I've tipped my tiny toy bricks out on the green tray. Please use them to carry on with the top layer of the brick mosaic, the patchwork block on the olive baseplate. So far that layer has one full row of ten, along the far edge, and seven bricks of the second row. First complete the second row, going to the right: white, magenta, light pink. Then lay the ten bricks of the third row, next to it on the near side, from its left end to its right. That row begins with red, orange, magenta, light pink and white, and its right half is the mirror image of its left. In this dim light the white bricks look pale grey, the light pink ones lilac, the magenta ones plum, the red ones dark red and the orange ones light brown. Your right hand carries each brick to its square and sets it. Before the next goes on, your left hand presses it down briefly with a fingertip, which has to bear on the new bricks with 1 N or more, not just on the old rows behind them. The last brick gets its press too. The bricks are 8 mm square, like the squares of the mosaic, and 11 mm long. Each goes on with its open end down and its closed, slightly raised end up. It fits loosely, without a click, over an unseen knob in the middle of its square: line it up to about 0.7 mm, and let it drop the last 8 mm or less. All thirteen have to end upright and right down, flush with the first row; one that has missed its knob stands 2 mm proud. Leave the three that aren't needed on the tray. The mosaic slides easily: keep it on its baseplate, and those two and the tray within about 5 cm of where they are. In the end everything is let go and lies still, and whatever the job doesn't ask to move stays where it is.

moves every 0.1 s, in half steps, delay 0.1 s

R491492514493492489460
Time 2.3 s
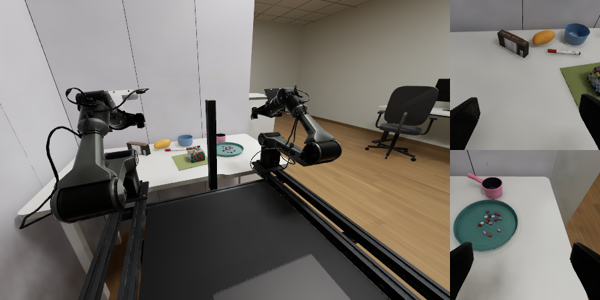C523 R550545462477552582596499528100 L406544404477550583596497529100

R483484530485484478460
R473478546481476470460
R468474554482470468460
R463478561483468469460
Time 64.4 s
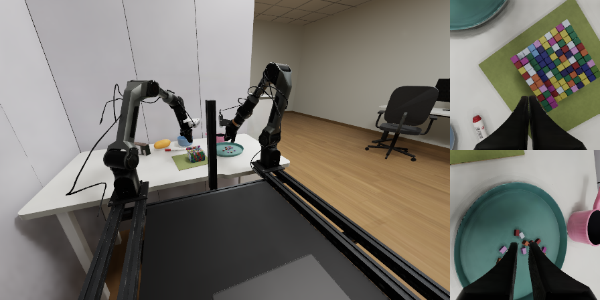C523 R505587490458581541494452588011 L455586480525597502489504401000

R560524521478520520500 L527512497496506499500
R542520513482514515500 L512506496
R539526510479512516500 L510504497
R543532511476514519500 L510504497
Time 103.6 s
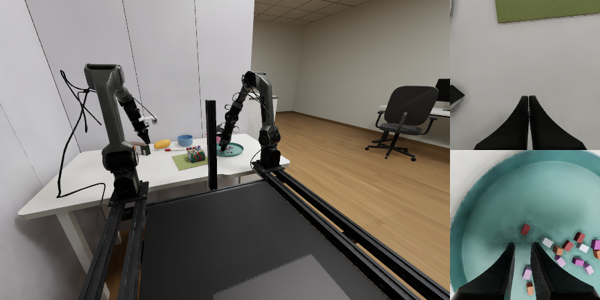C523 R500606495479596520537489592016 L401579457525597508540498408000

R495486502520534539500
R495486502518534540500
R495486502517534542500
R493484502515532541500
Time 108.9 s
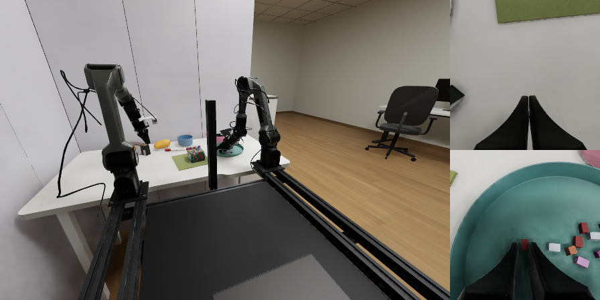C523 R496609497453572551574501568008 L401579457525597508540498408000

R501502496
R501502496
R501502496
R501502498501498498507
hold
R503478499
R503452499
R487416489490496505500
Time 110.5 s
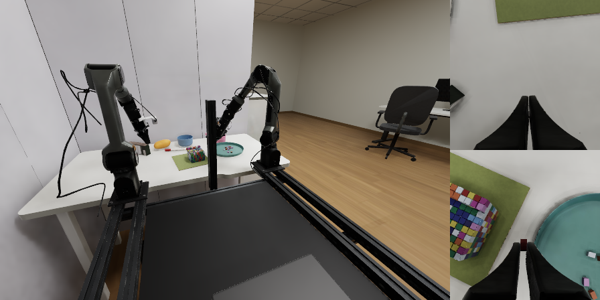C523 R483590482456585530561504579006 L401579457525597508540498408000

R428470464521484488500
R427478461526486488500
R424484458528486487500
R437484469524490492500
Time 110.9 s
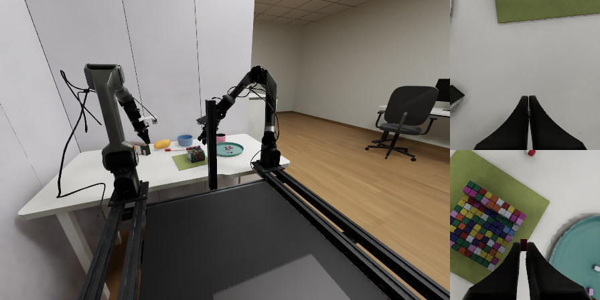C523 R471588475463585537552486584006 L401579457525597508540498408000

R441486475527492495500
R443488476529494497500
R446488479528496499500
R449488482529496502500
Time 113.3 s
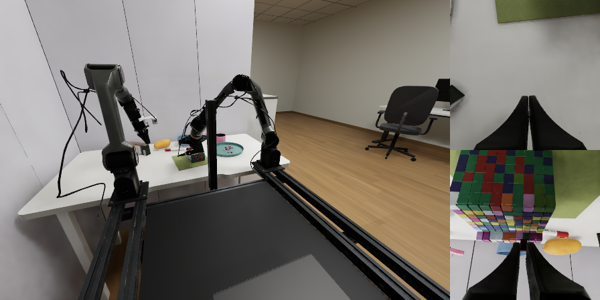C523 R457590469470570565411503455006 L401579457525597508540498408000

R477496500499494504500
R480492497498494506500
R480490495498494506500
R482490496498494506500
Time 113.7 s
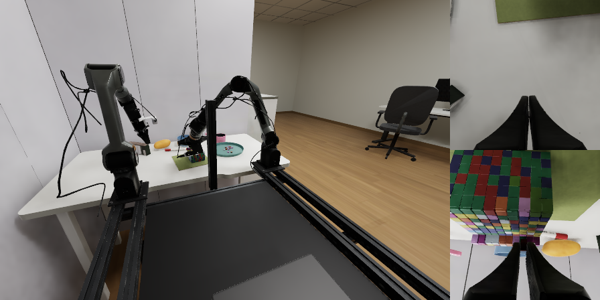C523 R456591469470569565411503455006 L401579457525597508540498408000

R483490494498494506500
R483490494498494506500
R485492495499494504500
R489492496
R494494498
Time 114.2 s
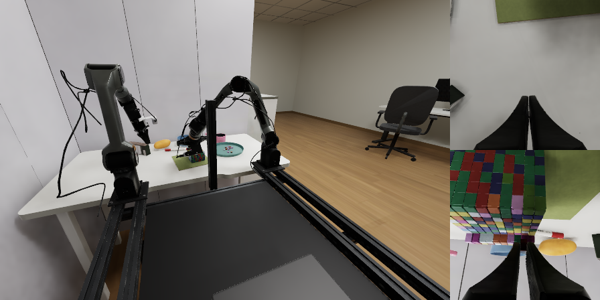C523 R455591469467569564412502453006 L401579457525597508540498408000

R498496499
R500496500
R499496502
hold
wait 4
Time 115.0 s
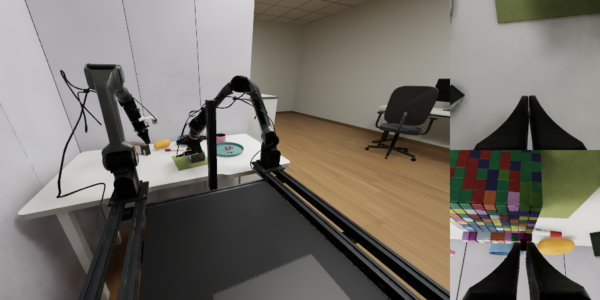C523 R454591469467569564412502452006 L401579457525597508540498408000

R500504500
R500510500
R497512501
R497518501
R497518503
R495518502
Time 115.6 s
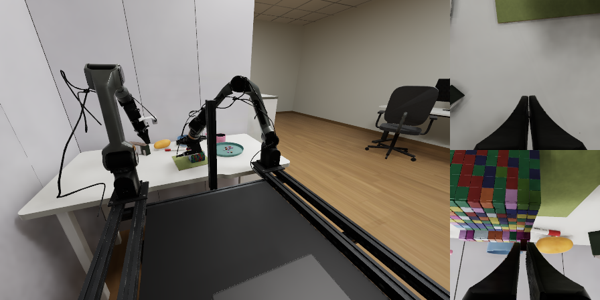C523 R453591469466569564413501451006 L401579457525597508540498408000

R497514501
R498512499
R500512500
R502512501
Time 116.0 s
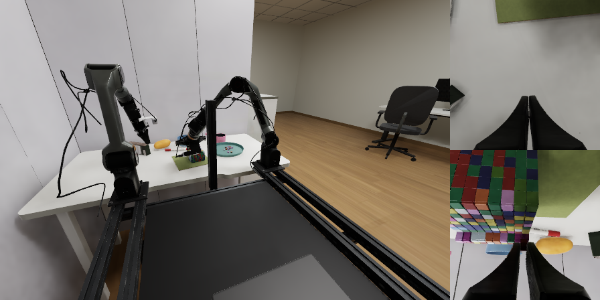C523 R453591469465569564413501452006 L401579457525597508540498408000

R503512499
R503512499
R503510499
R500506500
hold
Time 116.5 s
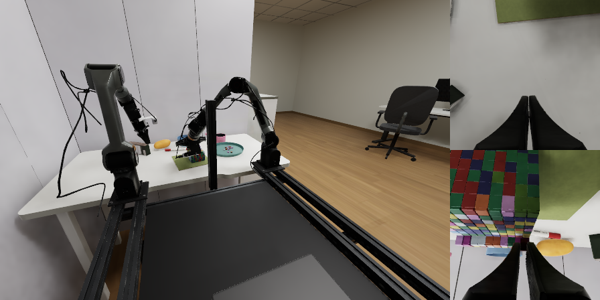C523 R453592469466569564412502452006 L401579457525597508540498408000

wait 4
R497502501
R497500503
R497500503
hold
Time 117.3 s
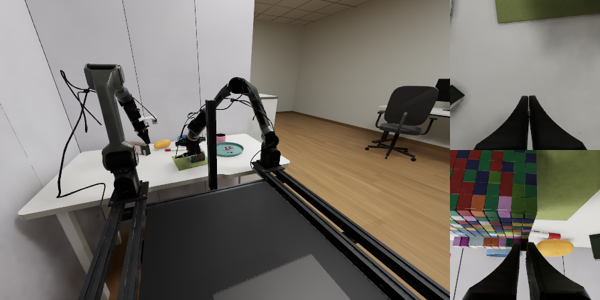C523 R452593469466569564412502452006 L401579457525597508540498408000

hold
hold
hold
R498500499
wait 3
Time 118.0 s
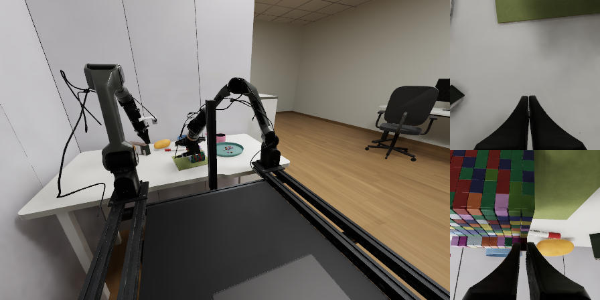C523 R452593470466569564412501452006 L401579457525597508540498408000

hold
hold
R500500500500500500514
R500500500500500500505
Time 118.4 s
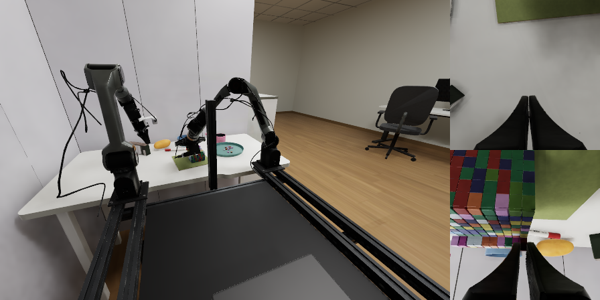C523 R452593470466569564412501452006 L401579457525597508540498408000

hold
hold
hold
hold
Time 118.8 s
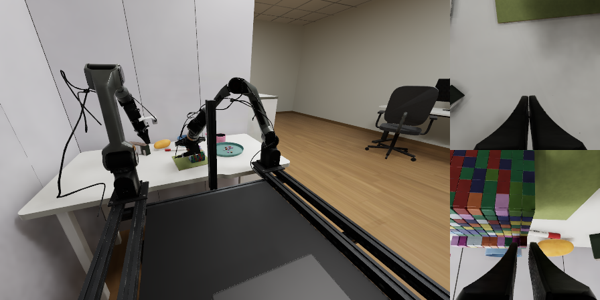C523 R452593470466569564412501452011 L401579457525597508540498408000

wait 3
R502488494
R504476489
R505462485
R506446483
R532450499
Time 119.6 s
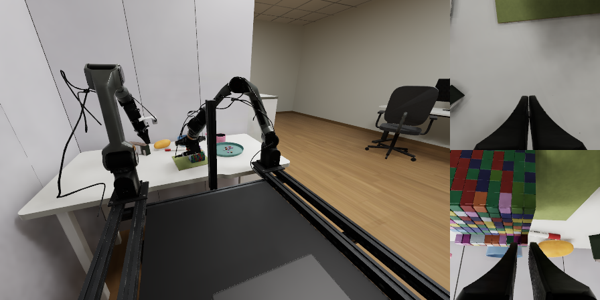C523 R453592469467570563412502452011 L401579457525597508540498408000

R560462515
R582476527
R562486522
R530490513484534533500
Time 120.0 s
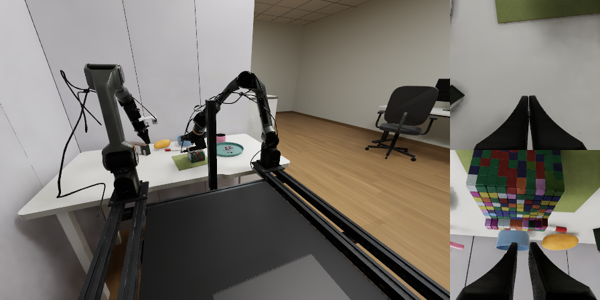C523 R461585470467570564412503452011 L401579457525597508540498408000

R508490503467564565500
R502492501455588586500
R503492499452596593500
R503494499452598593500
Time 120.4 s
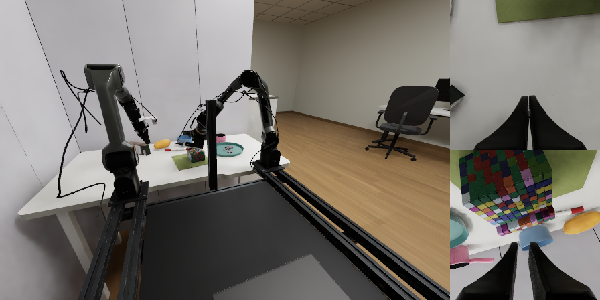C523 R463585470468570563406468488011 L401579457525597508540498408000

R502494501452598593500
R502492501454592588500 L528502510502510501500
R504494501459584581500 L556504522504520501500
R503494499466568566500 L565504527504524501500
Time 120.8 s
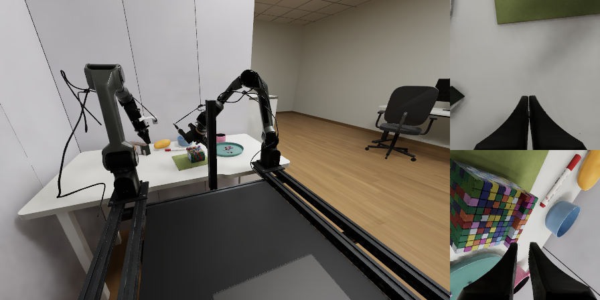C523 R462585470468571563436435540011 L401579457525597508539498408000

R518492504469536544500 L573508532504528501500
R533488509472506526500 L577510536504528501500
R538488513477490517500 L573510532506526502500
R551492518478488514500 L574512530506526502500
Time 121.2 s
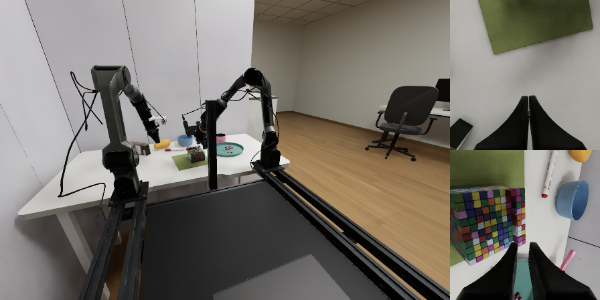C523 R465584471464574557470433568011 L414580462525597505523499403000

R565498521478488514500 L576512531506526500500
R573500522476490513500 L578514532504526499500
R577504523479494512500 L577516527504526499500
R577506523479498512500 L578518525504526499500
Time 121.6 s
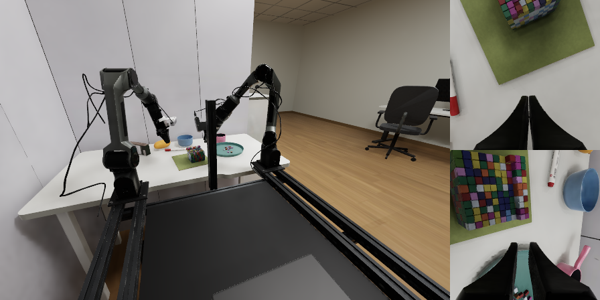C523 R476584476456578545472441576011 L426581466525597503509501400000

R577510523481502510500 L579520524504526499500
R551506512487500508500 L555514517504516499500
R550508509487502508500 L555518513503516499500
R560512515486508510500 L562524511502518501500
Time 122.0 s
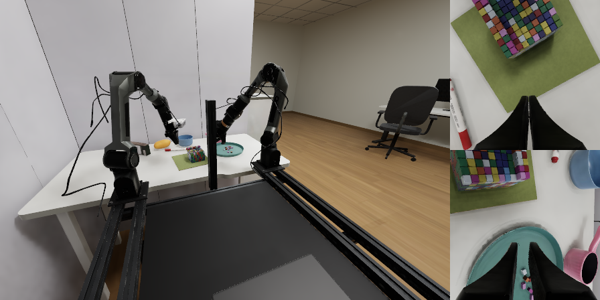C523 R488586480454580539478447582011 L437584469526597501496502400000

R573518522483512511500 L574530511502522501500
R551512512489508507500 L557522507503516499500
R549514511486510510500 L532512507503508499500
R557518514483516513500 L513504505
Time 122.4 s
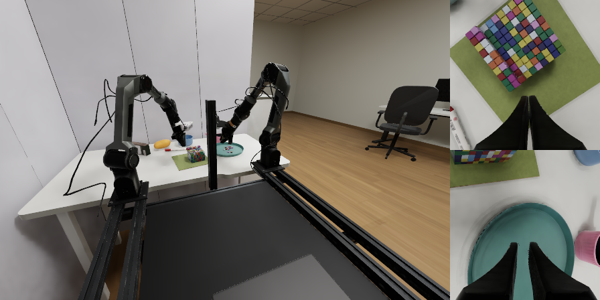C523 R498588484454581535485453587011 L446588470526597498487502401000

R560520515481516512500 L507502505
R561528513478516515500 L507502505
R562534511472518518500 L507502505
R542530502476514513500 L508502503
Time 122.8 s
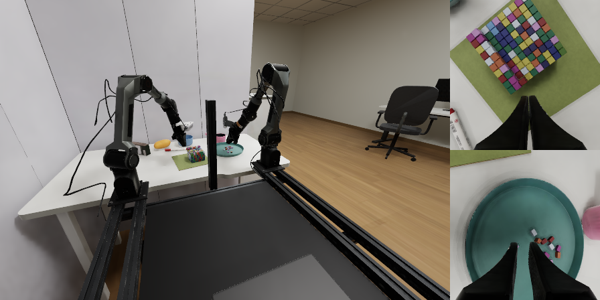C523 R509591489451581533500463593011 L446588470526597499486502401000

R534530499476512515500 L506502502
R532534499474512519500
R526528499477510517500
R518524498479508518500
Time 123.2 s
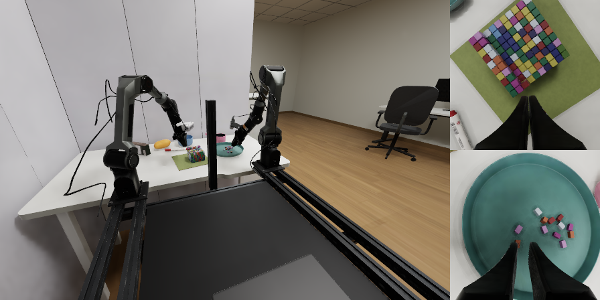C523 R516597491448581526512476596011 L447588471526597499486503401000

R511522500481506519500
R510522501483504519500
R504516499486502516500
R501512496488500515500
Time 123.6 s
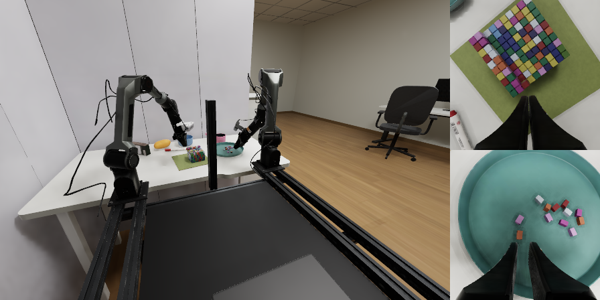C523 R519601492442578521519488597011 L447588471526597499486503401000

R498512495488500515500
R498512495488500515500
R497512497488500515500
R498512495488500517500
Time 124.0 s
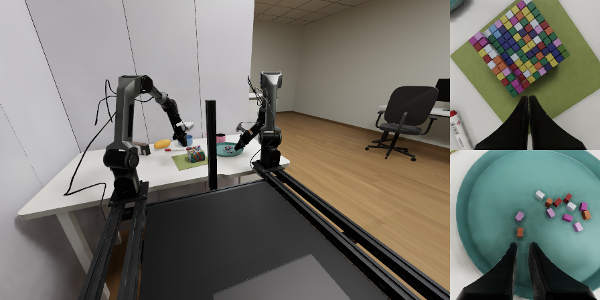C523 R520603492437575517522497597011 L447588471526597499486503401000

R496508494492500512500
R496502494495498509500
R493498495
R493498495
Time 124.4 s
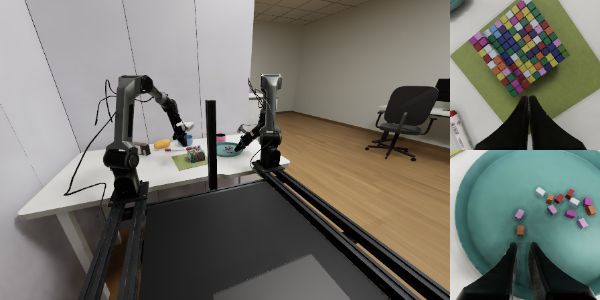C523 R520605492433573515523502597011 L447588471526597499486503401000

R494498494
R494496494
R496498494
R498498495
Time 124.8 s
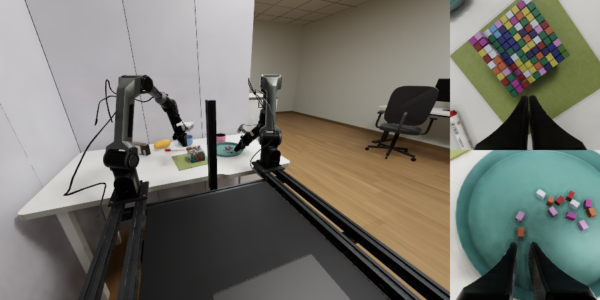C523 R520605492432572514523502597011 L447588471526597499486503401000

hold
hold
hold
hold
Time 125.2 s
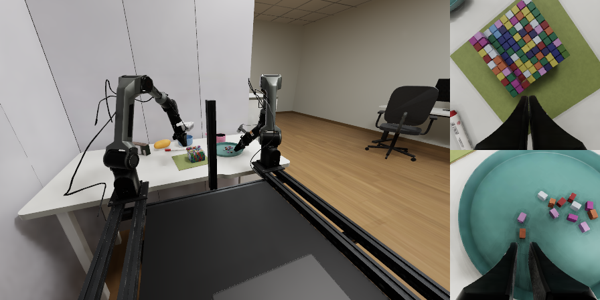C523 R519604492432572513522503598011 L447588471526597499486503401000

R489504500500502500506 L513504500
R482508502500504500506 L523508500
R478510503 L529510502
R483510500 L524508504
R489512500 L513506505
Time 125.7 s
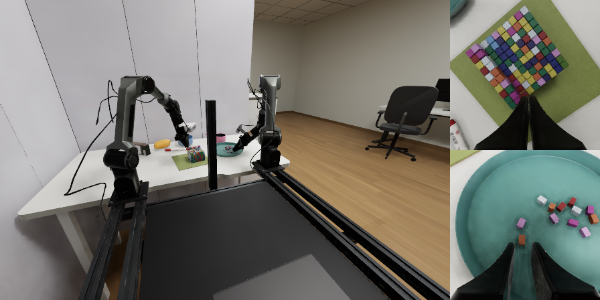C523 R517605492431571515523502597017 L451590470526597498484502401000

R496514499 L505504504
R499516497 L501504503
R501516498 L501504503
R501514498 L502504501
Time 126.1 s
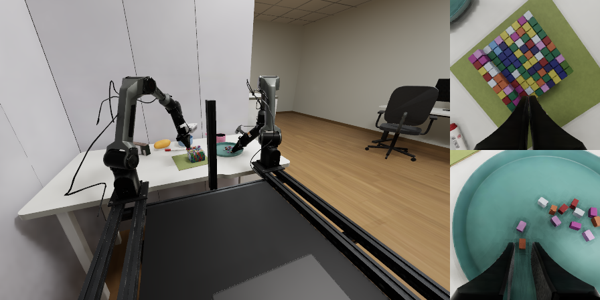C523 R516606492431571515523503597017 L452590471526597499485503401000

R501514498 L500504500
R501514498 L500506500
R501512498 L498508499
R501512498 L498512499
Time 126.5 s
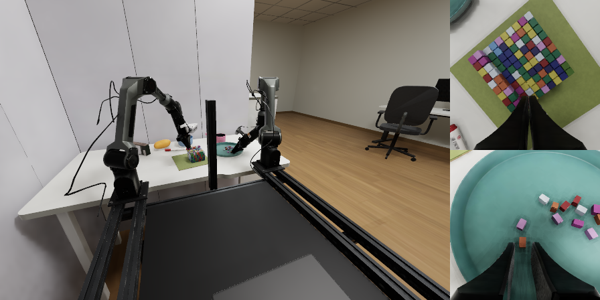C523 R516608492431571515524503597017 L452591471526597499485503401000

R501512498 L499514497
R501508498 L499512496
R499506497 L498510495
R499504497 L498508493
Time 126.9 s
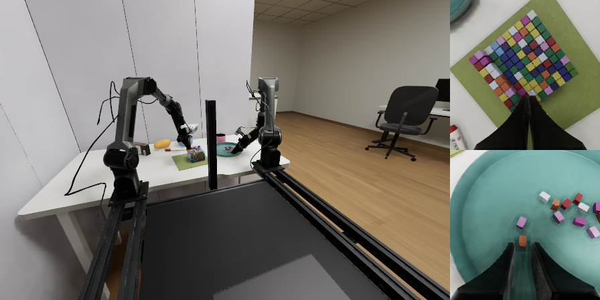C523 R516609492431571515524503597017 L452592472526597500485504401000

R501504498 L498508493
R501506498 L498508495
R501504498 L498508493
R501504498 L498508495
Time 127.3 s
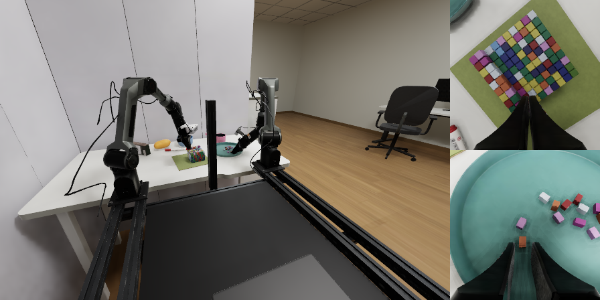C523 R516609492431571515524502597017 L452592472526596500485504401000

R501504498 L498506495
L498506495
L498506495
L498506495
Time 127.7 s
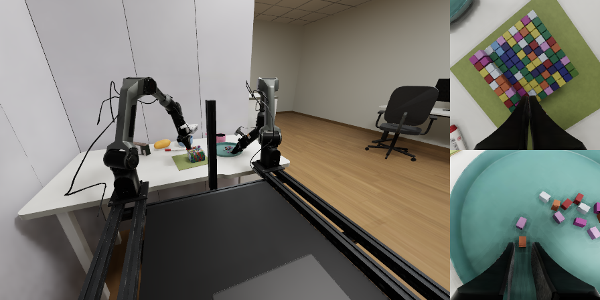C523 R516609492432571515524502597017 L452592472526596500486504401000

L498486495
R502504501 L498466495
L472458490497494501500
L445450483497488501500
L428448483501484503500
L411458481499478502500
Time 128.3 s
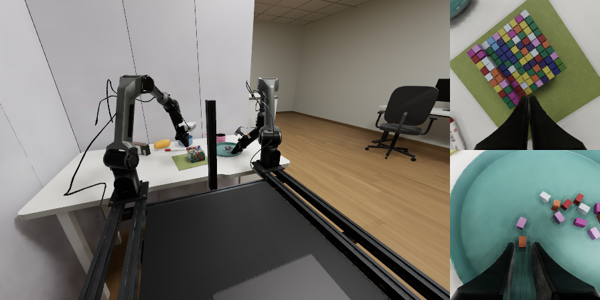C523 R516609492432571515523502597017 L449588469527596499489502401000

L407466480499476504500
L410470479497476503500
L410474479497476501500
L408476478497474501500
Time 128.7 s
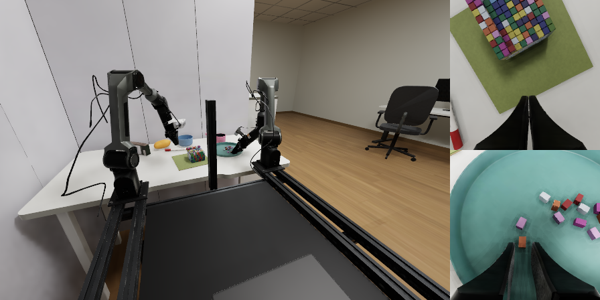C523 R516609492432571515523502597017 L435584466526596501502500400000

L408476478499474502500
L410478479499474502500
L410480479499474502500
L414480478499474502500
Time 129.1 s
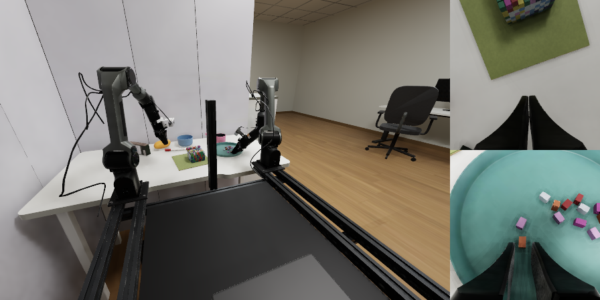C523 R516609492432571515523502597017 L421582463526596504518499402000

L436482484499482502500
L446484485499486502500
L452486487499486502500
L454486486499488502500
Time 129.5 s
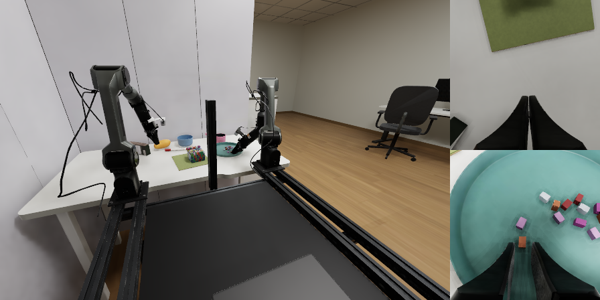C523 R516609492432571515523502597017 L412581460526596506529498404000

L458484487501488503500
L464486489501490503500
L469486491501492503500
L471486492501494503500
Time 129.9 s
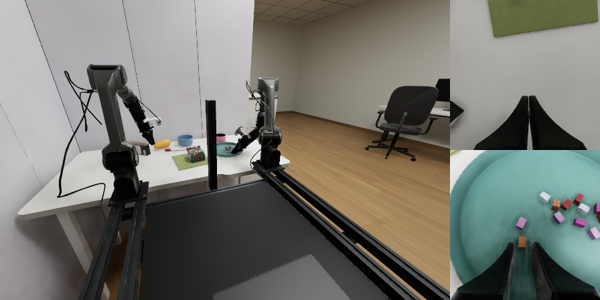C523 R516609492432571515523502597017 L406581459526596508535498406000

L473486493501494503500
L473486493499494502500
L475486493
L480486495
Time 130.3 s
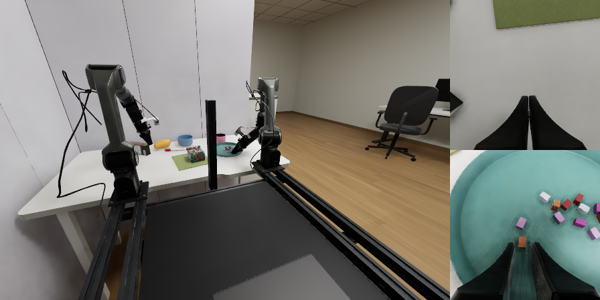C523 R516609492432571515523502597017 L403581458526596508539498408000

L484486497
L487486500
L487486500
L487486500
L487486500
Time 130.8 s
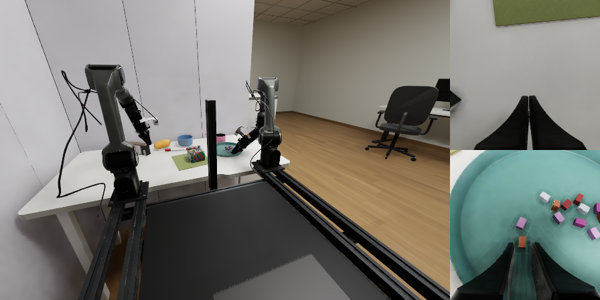C523 R516609492432571515523502597017 L402581457526596508540497408000

L489488500
L493490502
L497494501
hold
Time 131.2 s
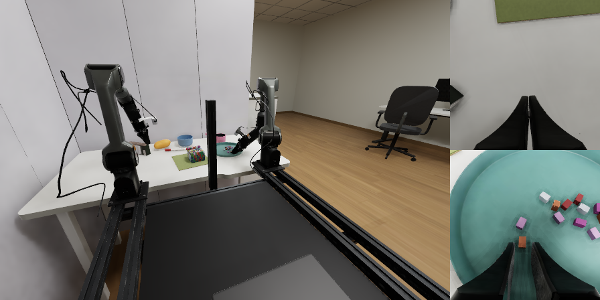C523 R516609492432571515523502597017 L401579457525596508540497408000

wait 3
R501494498
R501486498
R501486498
R502488501
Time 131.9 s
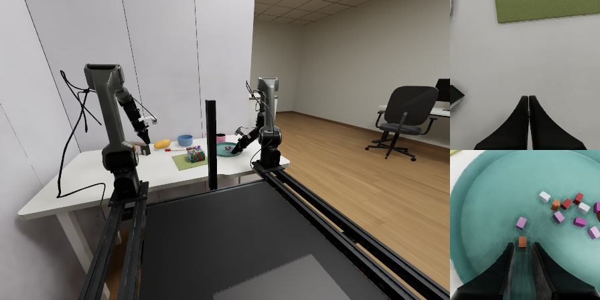C523 R516609492432572515524502597017 L401579457525596508540498408000

R499488502
R499488504
R499488504
R499488504
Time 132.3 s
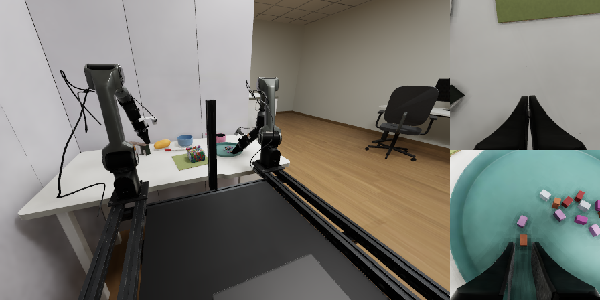C523 R516609492432572514524504597017 L401579457525596508540498408000

R499490502
R499494502
R497496501
hold
